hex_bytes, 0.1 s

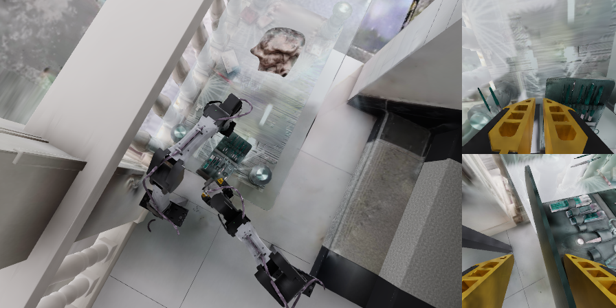R -85 1029 -9, -46 68 57, 77 -1 64, 67. L -31 979 249, 7 99 10, 82 0 -57, 9. Camera 1043, 0 99 13, 100 0 0

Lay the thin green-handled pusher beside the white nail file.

8008008008008008004CA81D8DC8217F9816832E87
